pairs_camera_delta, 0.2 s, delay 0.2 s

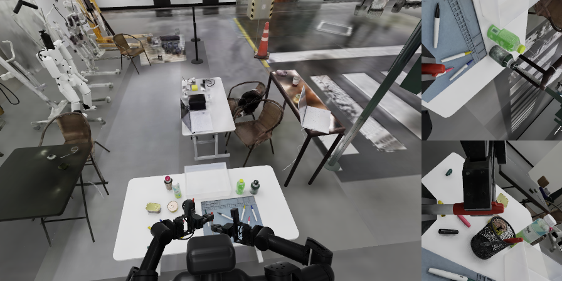R 18 517 1152, -83 7 55, 55 -2 84, 11. L 0 452 1152, 81 -4 59, 59 -1 -81, 12. Camera 1349, -2 -70 -71

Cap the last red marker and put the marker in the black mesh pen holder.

R: position x=+1 y=-16 z=+2 rotation rx=+1.4 ry=+0.4 rz=+1.3 grip=-11 | L: position x=+3 y=+20 z=+3 rotation rx=-2.1 ry=+0.3 rz=+1.6 grip=-12
